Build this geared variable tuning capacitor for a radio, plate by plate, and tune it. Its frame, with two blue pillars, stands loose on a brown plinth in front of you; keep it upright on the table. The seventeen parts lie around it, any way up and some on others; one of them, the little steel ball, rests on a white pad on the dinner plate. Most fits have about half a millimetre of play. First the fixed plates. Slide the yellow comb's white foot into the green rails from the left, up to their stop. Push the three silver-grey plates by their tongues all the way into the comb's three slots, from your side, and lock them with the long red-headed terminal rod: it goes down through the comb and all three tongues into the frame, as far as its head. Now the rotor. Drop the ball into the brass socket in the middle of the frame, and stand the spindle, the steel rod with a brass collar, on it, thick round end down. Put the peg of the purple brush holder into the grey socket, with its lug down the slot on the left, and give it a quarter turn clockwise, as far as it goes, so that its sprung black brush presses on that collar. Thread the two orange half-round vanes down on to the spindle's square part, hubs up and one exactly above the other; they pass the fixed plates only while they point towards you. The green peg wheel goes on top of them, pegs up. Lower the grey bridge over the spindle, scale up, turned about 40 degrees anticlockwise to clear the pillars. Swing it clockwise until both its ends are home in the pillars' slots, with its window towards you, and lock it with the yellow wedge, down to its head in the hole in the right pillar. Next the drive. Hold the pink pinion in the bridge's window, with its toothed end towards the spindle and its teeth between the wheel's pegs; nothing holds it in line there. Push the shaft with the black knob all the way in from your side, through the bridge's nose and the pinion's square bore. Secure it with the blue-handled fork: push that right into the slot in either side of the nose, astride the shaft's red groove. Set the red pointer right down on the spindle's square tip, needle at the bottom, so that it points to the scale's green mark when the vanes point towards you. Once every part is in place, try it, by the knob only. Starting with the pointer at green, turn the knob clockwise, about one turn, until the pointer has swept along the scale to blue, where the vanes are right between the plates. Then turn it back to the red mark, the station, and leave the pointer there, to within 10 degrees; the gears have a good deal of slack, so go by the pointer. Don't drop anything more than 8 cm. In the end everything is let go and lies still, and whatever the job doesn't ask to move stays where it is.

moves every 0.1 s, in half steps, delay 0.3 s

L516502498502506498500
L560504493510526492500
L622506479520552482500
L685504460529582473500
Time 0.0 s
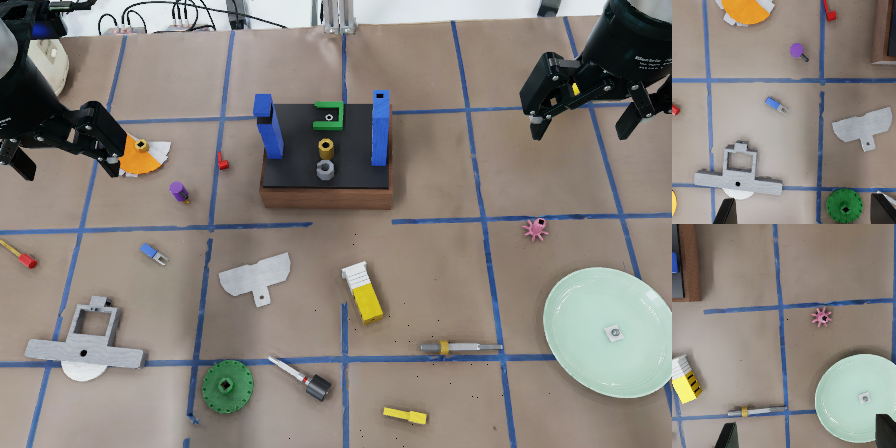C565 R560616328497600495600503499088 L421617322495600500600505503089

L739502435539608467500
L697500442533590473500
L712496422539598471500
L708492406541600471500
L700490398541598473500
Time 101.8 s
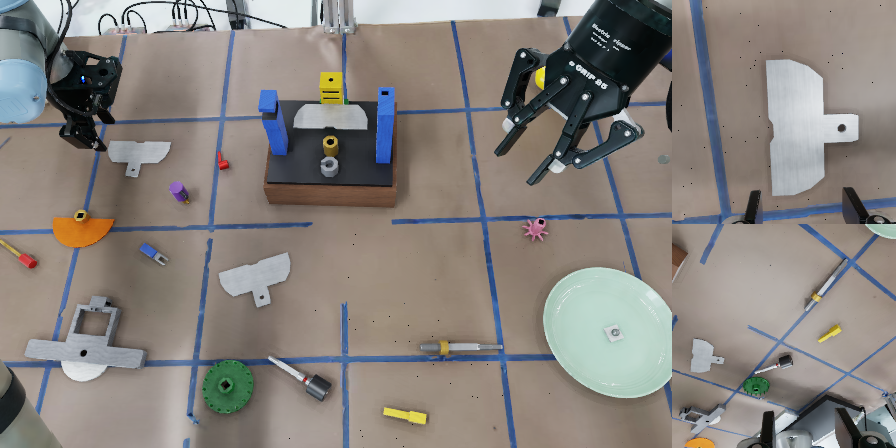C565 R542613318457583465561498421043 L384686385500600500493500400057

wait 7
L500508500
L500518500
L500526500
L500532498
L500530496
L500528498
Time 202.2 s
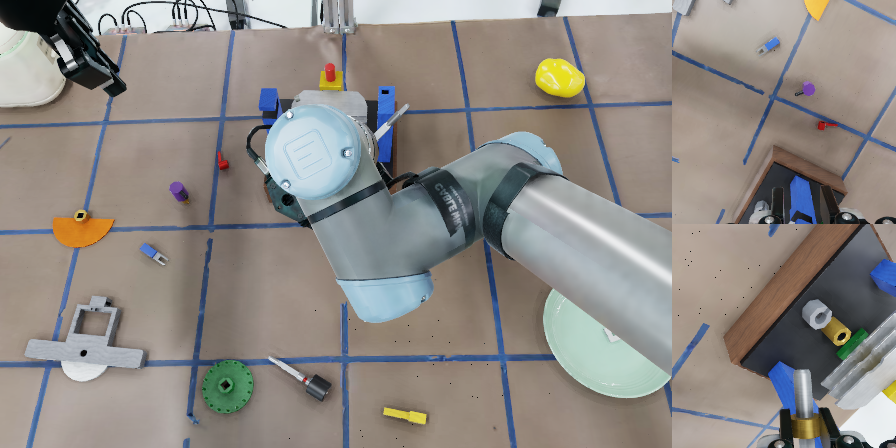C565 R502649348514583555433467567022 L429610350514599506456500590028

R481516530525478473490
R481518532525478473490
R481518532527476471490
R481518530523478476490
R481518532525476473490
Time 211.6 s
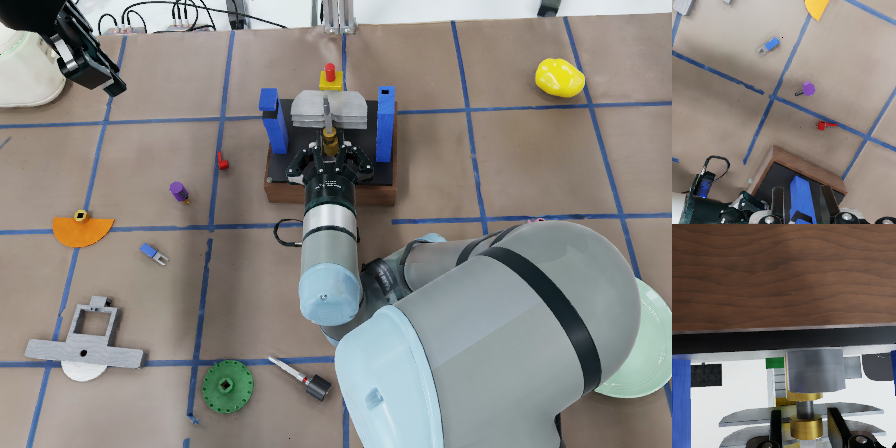C565 R489670370498526597400500498033 L429610350514599506456500590028

R527468443488500500500
R551454433478500500500
R584434426462500499500
R612420426450500499500
R632410423440500499500
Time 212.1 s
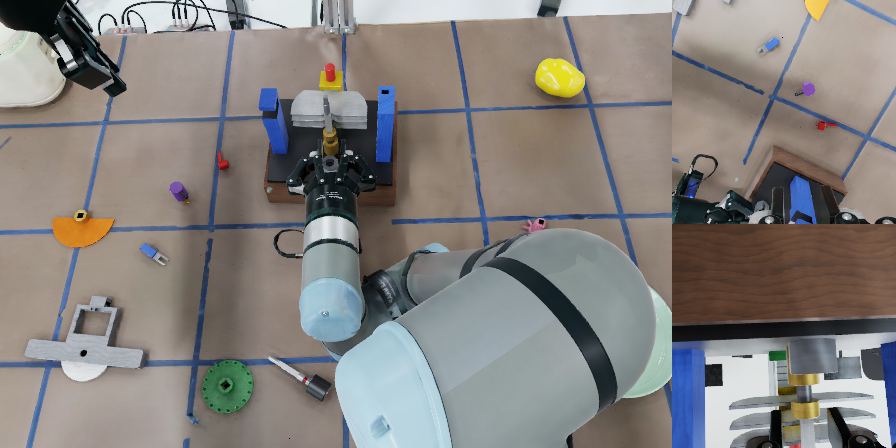C565 R491667364498527596400500498033 L429610350514599506456500590028

R609430440452500499500
R615430438450502499500
R619426435448502499500
R631418431442502499500
R642408425438500499500
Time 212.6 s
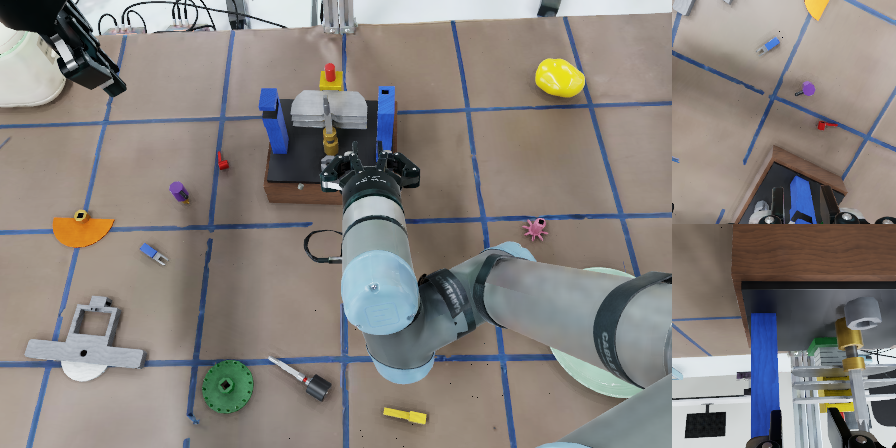C565 R506655354498549587400501498033 L429610350514599506456500590028

R611428440450500501500
R615426436450500501500
R617422436448500501500
R629412431442500499500
R621418437446500499500
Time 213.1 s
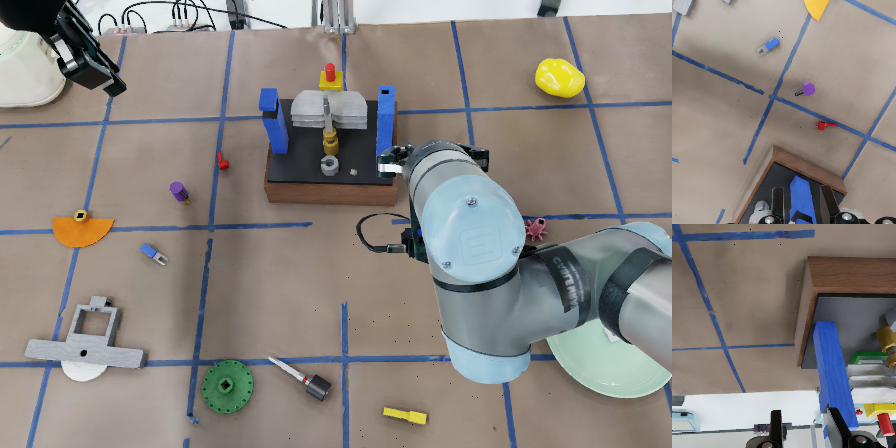C565 R525644345499572570400501498033 L429610350514599506456500590028

R607426442452500501500
R573446456468500501500
R545466471480500500500
R524480484490500500500
R512490492
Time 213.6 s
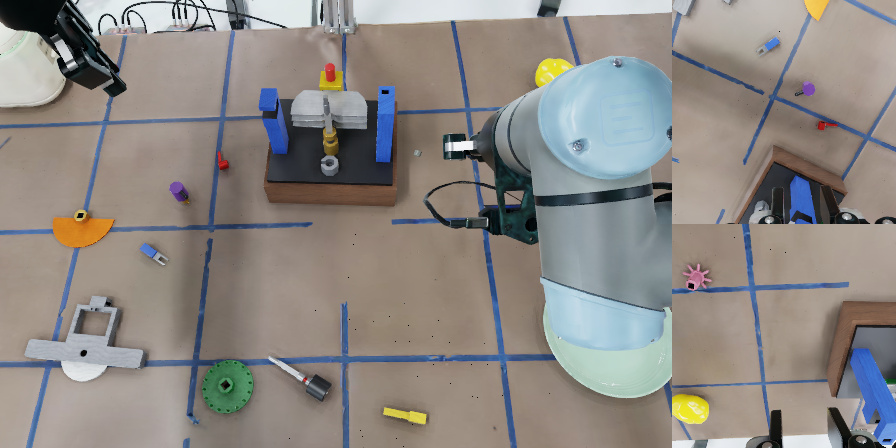C565 R542632337500588548400501498033 L429610350514599506456500590028

R506494496
R502496498
hold
hold
hold
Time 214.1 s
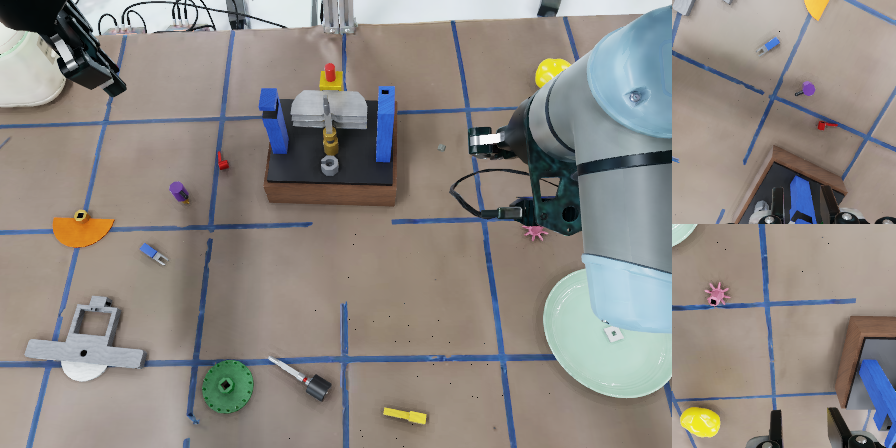C565 R546629334500591542400500498033 L429610350514599506456500590028

hold
L500506502500498500500
L498518506496492500500
L494536512492480500500
L490562520486468502500
L487586526482456502500
L485608532476444505500
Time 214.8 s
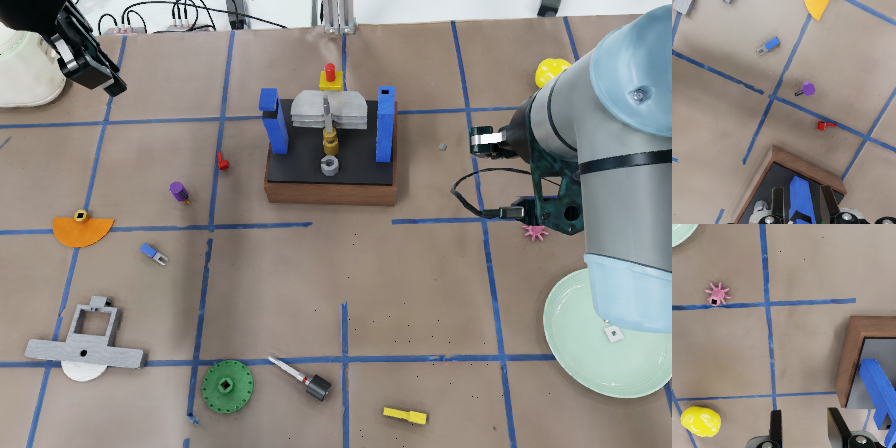C565 R547629334500591542400500498033 L429611350514599506455500589028

L483630536472434507500
L481646536470424509500
L479660534468418513500
L477668530468414515500
L477674526468414519500
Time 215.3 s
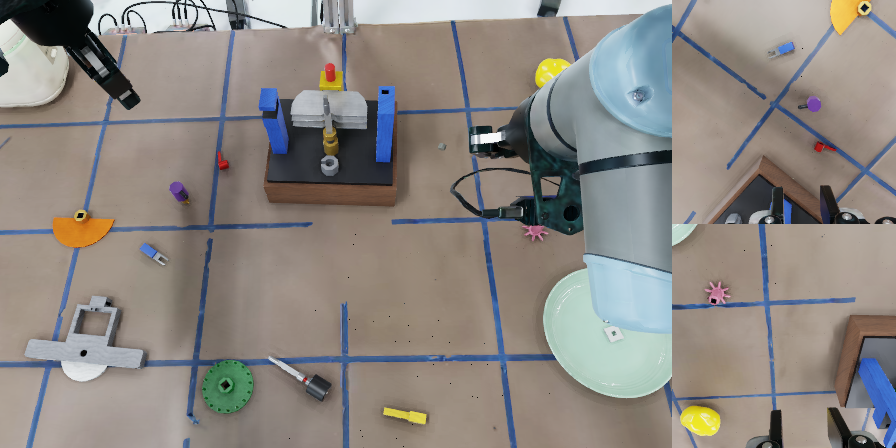C565 R546629334499591542400500498033 L427624355511599499435508576028

L476674520470416521500
L478670514470418523500
L480660508474424523500
L482646504476430522500
L486628500480440520500
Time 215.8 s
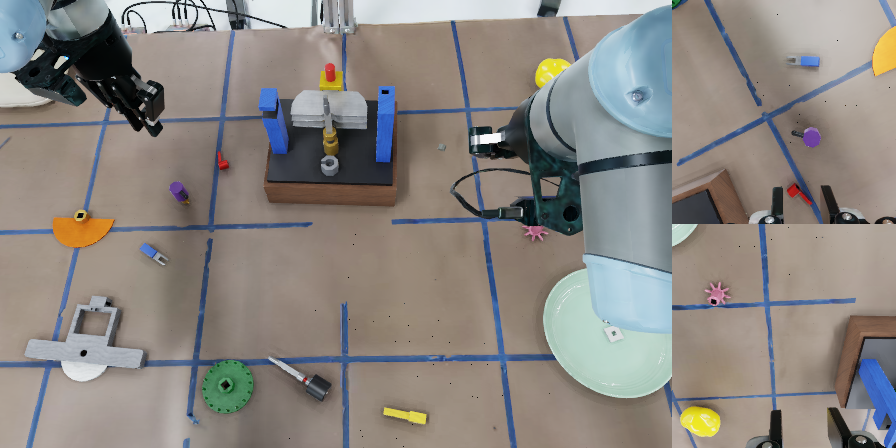C565 R546629334500591542400500498033 L423649359507599487408511539028

L488606498484452516500
L492578498488464512500
L496552498492478508500
L498530498494486506500
L500516498496494502500
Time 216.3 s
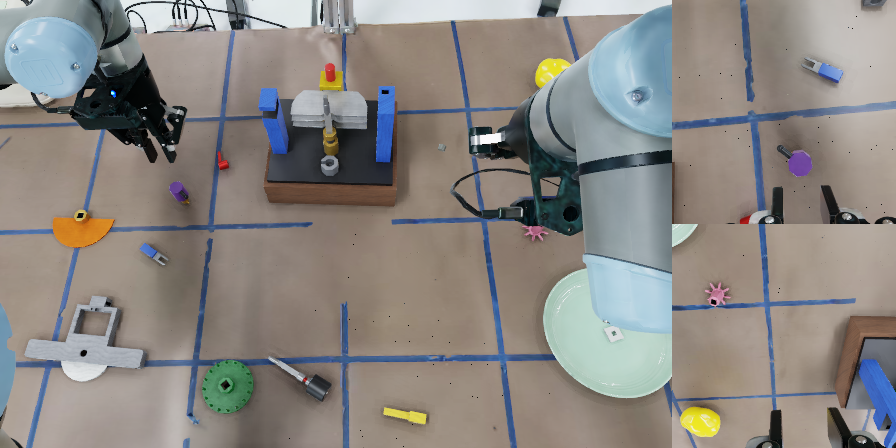C565 R546629334500591542400500498033 L421669360502597477400503504028

L500508498
hold
hold
hold
hold
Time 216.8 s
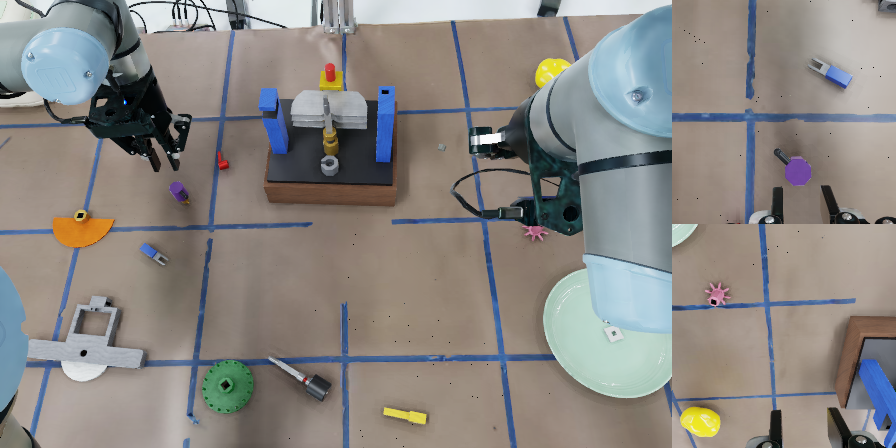C565 R546629334500591542400500498033 L420674360501597474400500496028

hold
L500510498502500500510
L500518496502500500510
L500526494502500500510
L500530492500498500510
L500526492
L500526492
L500524492
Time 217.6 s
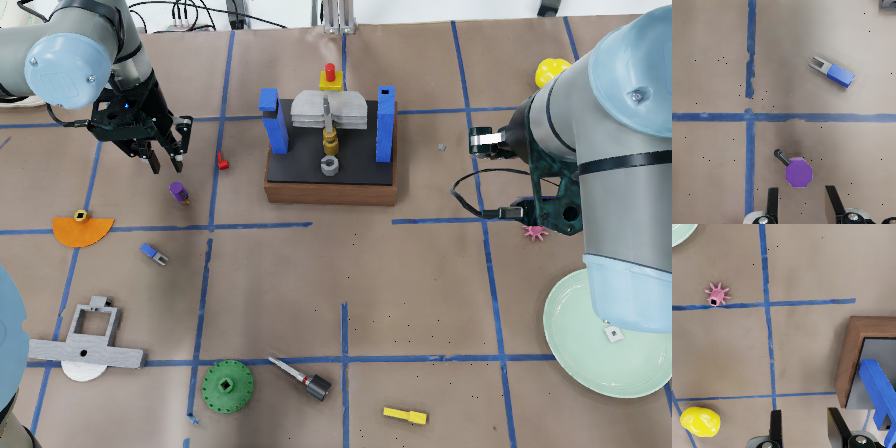C565 R546629334500591542400500498033 L420676360502597475400501496036

L500524492
L500522492
L500520492
L500520494
L500518494
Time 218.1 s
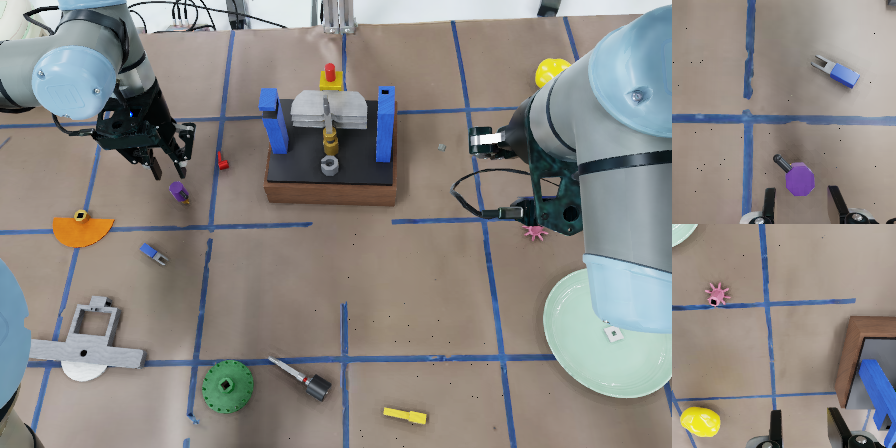C565 R546629334500591542400500498033 L420679359502597474400501496038

L500516494
L500516494
L500512496
L500512496
L500510496
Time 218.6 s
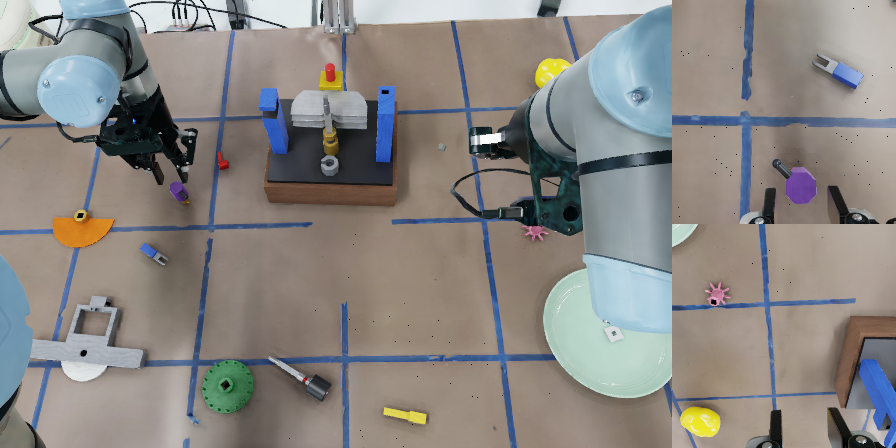C565 R546629334500591542400500498033 L420682358502597474400501496038

L500510496
L500510496
L500510496
L500510496
L500510496
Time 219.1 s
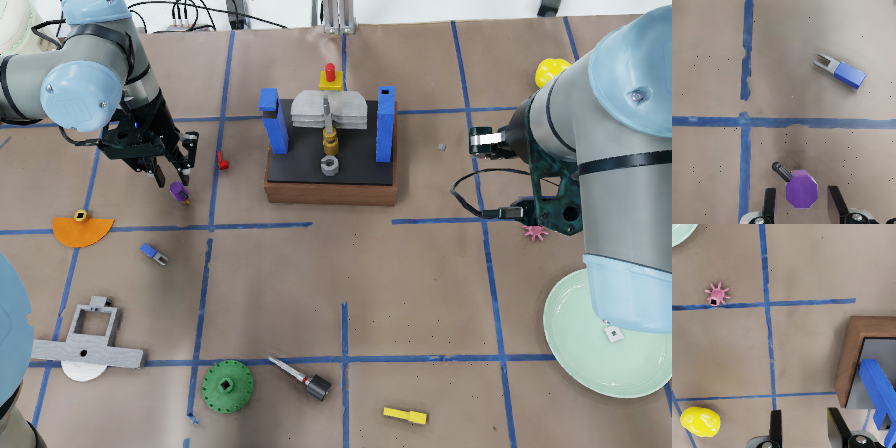C565 R546629334500591542400500498033 L420684357502597474400501496038

L500510496
L500510496
L500510496
L500510496
L500508496
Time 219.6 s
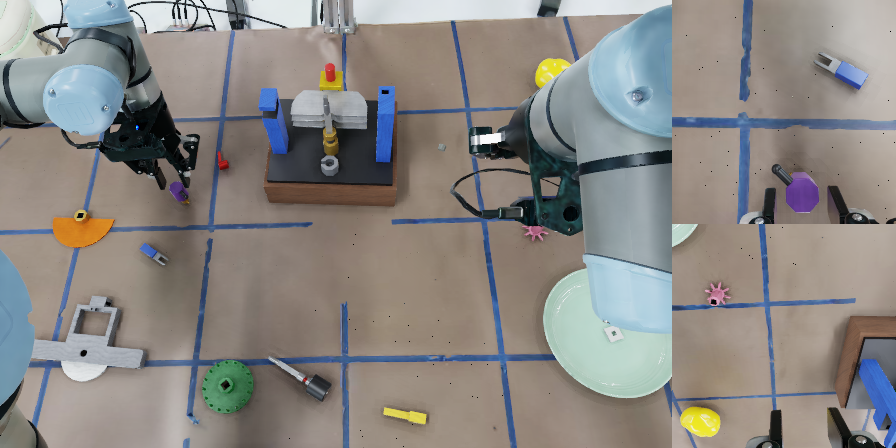C565 R546629334500591542400500498033 L420685357502597474400501496038

L498506496
L498504498
L498504498
hold
hold
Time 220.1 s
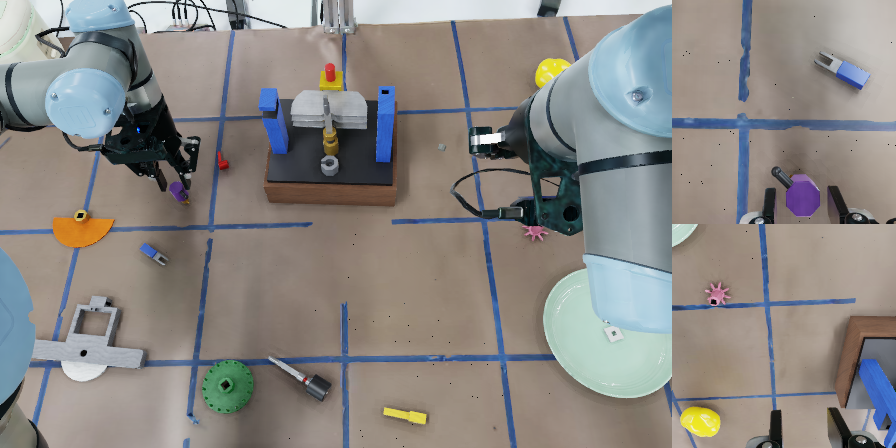C565 R546629334500591542400500498033 L420686357502597474400501496038

hold
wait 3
L502498500500500500475
L502498500500500500475
L502498500500500500475
hold
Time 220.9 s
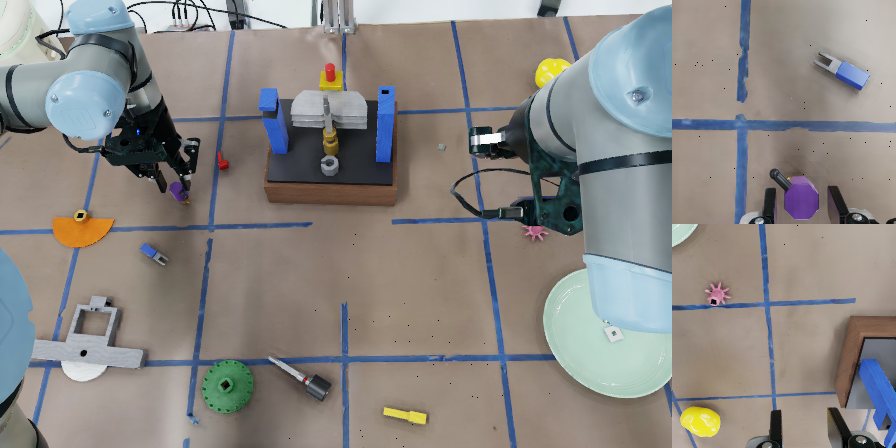C565 R546629334500591542400500498033 L420686357502597474400501496038

L500498500500500500485
L500498500500500500489
L500498500500500500489
L500498500500500500489
hold
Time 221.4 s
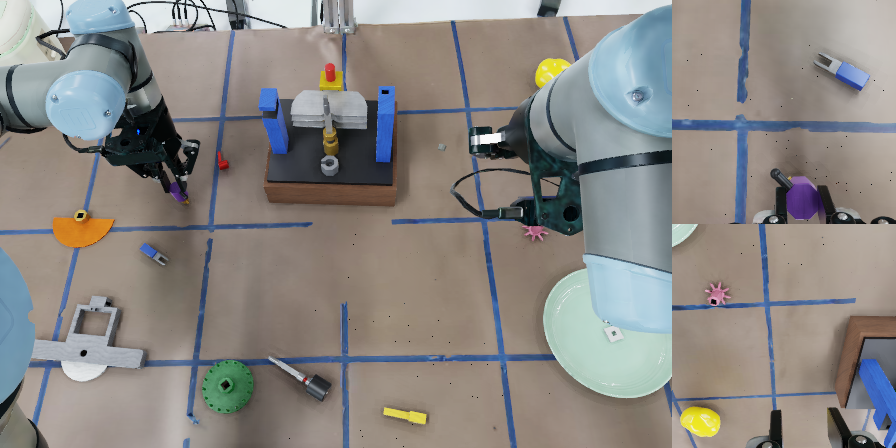C565 R546629334500591542400500498033 L420686356502597474400501496023

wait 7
L500490502
L500480502
L508450500500504500490
L516424500500508500490
L552406499500522500490
L582396498500534500490
L616394498500548500490
L638394499500556500490
L650394499500562502490
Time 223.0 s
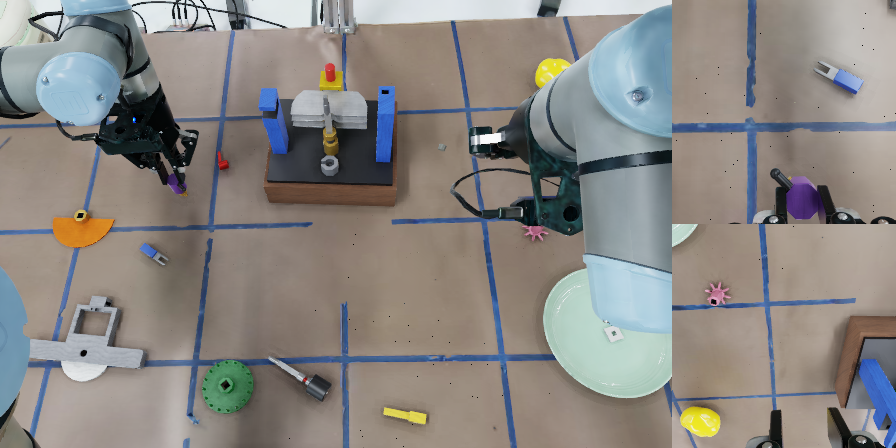C565 R546629334500591542400500498033 L423678357501597474400501499023

L618420498500548502490
L622420497500550500490
L626420497500552500490
L640414497500558500490
L652408499500562500490
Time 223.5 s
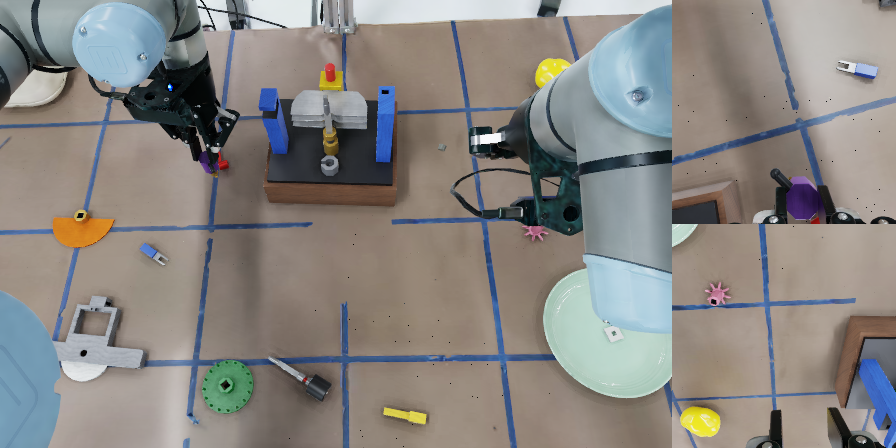C565 R546629334500591542400500498033 L442662357494597475403500526024

L658404499500566500490
L622428497498550500490
L624428497498550502490
L628424497498552502490
L634422499500558502490
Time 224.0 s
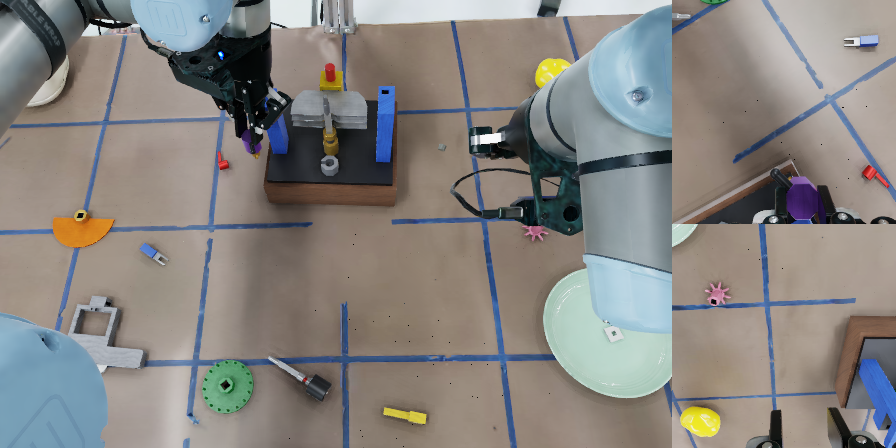C565 R546629334500591542400500498033 L463649357487597479415500553024

L640418499500562500490
L614444498500566500490
L588468498498566500490
L556498499498568502490
L532520499498568502490
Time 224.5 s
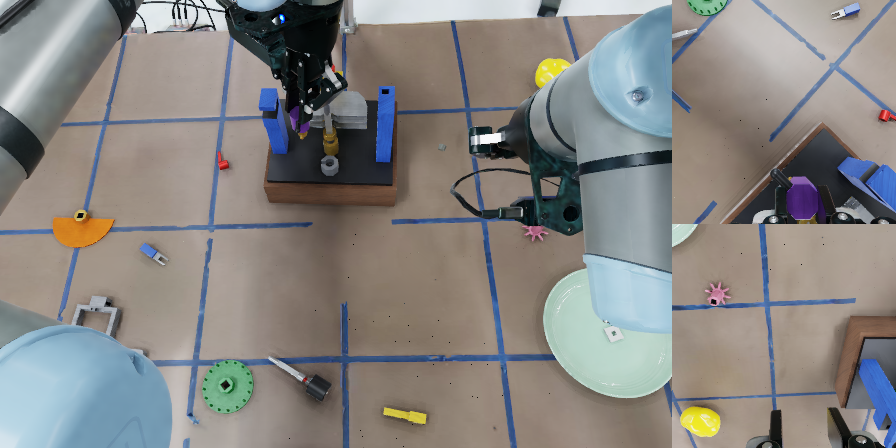C565 R546629334500591542400500498033 L482636357481597484434500575024

L516534502500568502490
L506542500500568502490
L502542500500568500490
L500544500500568500490
L500544500500568500490
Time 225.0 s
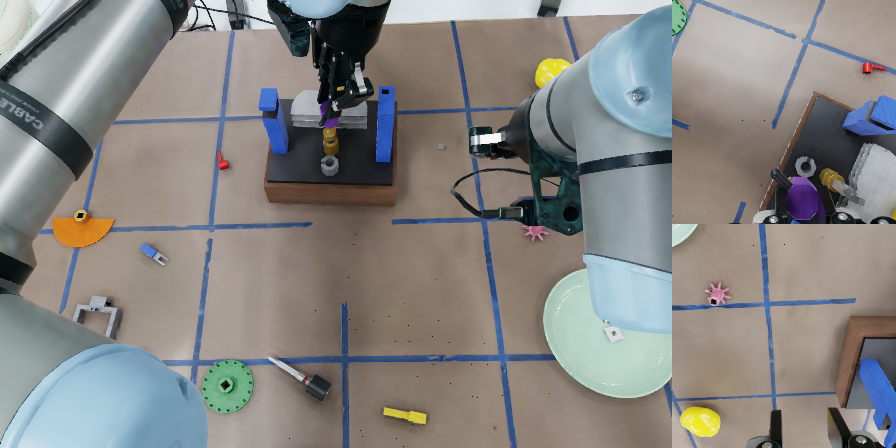C565 R546629334500591542400500498033 L491636357476597491464500593024

L500546500500568500490
L500546500500568502490
L498544500500566502490
L498534500500550502490
L498532500498548502490
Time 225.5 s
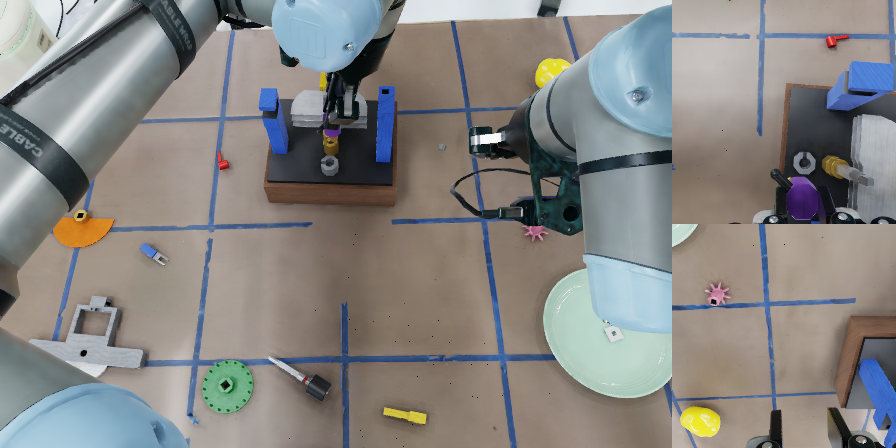C565 R546629334500591542400500498033 L491642357475597500499499600024

L500532500498546500490
L500530500498542500490
L500530500500542500490
L500528500500540500490
L500528500500540500490
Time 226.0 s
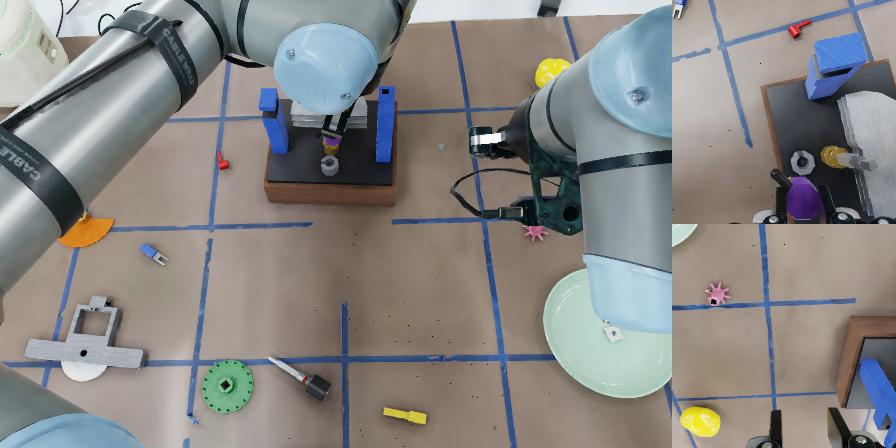C565 R546629334500591542400500498033 L491647357475597507527500596023

L500524498500534502490
L500522498500532502490
L500520498500528502490
L498520498500528500490
L498518500500526500490
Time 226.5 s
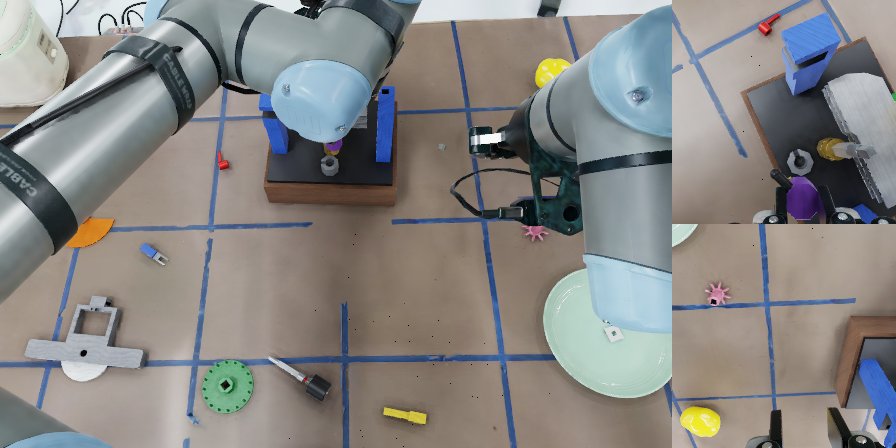C565 R546629334500591542400500498033 L491651358477597512546500589023

L498518500500524500490
L498516500500520500490
L498514500500518500490
L498514500498516500490
L500512500498516500490
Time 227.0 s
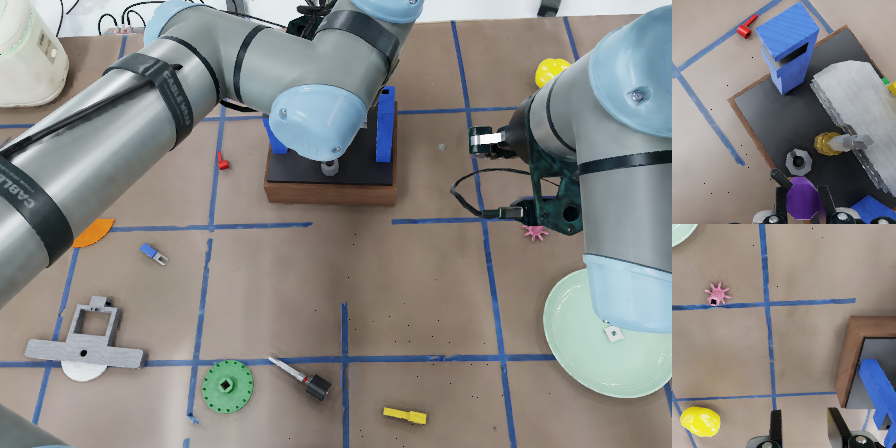C565 R546629334500591542400500498033 L491653358479597516558499581023

L500512498498514500490
L500512498500514500490
L498512498500514500490
L498512500500514500490
L498512500500514500490
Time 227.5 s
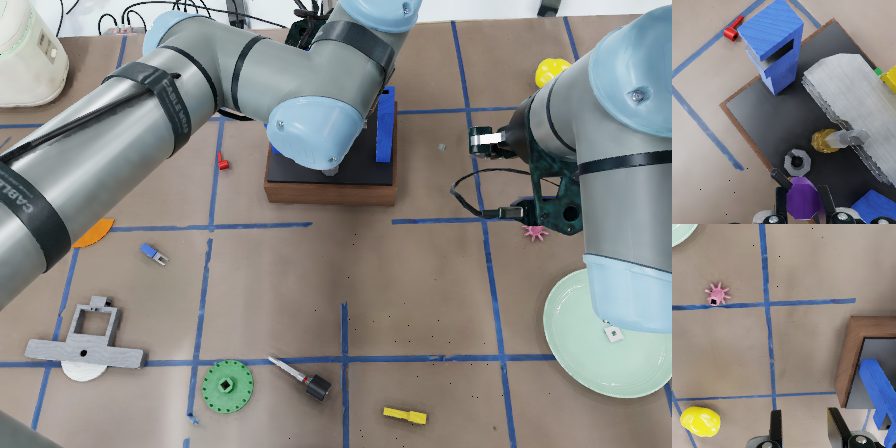C565 R546629334500591542400500498033 L492655358481597517565500576023

L498512500500514500490
L498510500500510500490
L498510500500510500490
L498510498500510500490
L498510498500512502490
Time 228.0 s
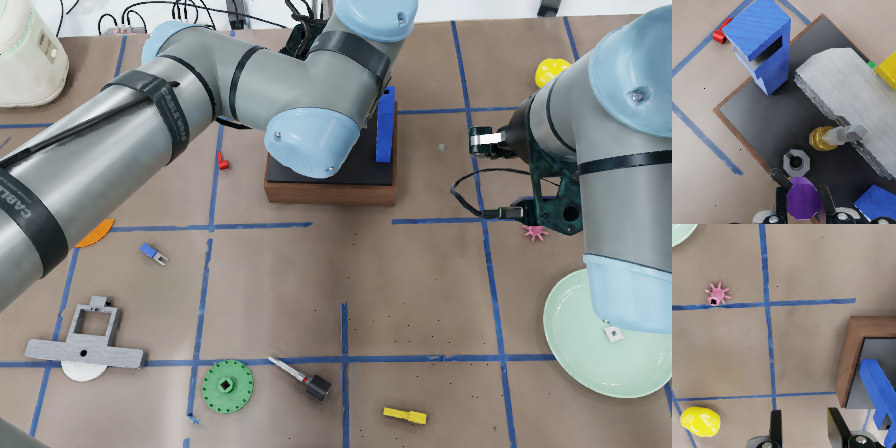C565 R546629334500591542400500498033 L492656358482597519571499571023

L498508498498510502490
L498506500498506502490
L498506500
L498504500
L500504500
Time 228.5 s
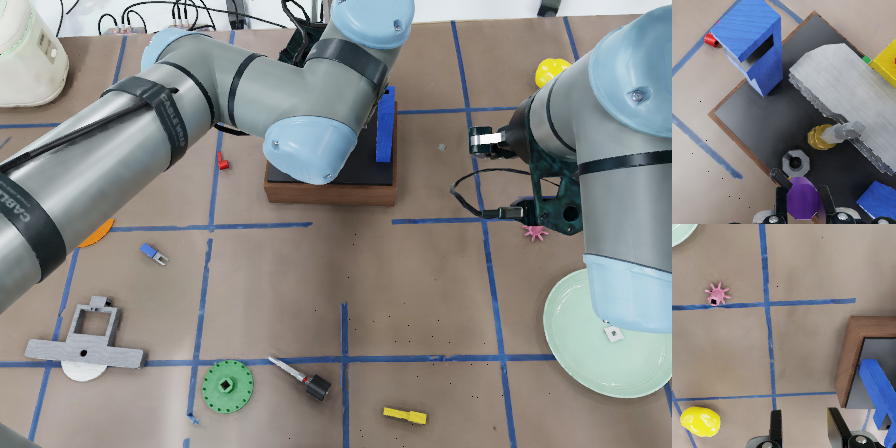C565 R546629334500591542400500498033 L492657358483597520574499567023

L500504500
L500504500
hold
hold
hold
hold
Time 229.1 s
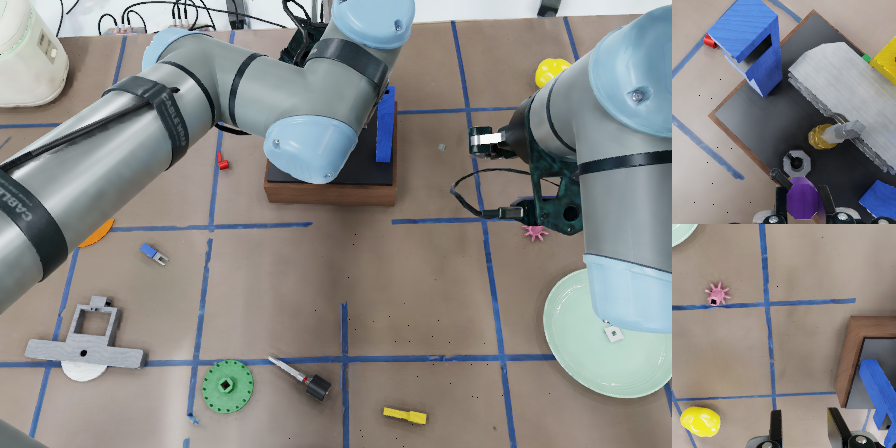C565 R546629334500591542400500498033 L491657358482597519575500566023

hold
L496502502
L494506506
L490510510
L488514514502500500490
L486518516
L484520516
L486516512
L490518510
L492520506
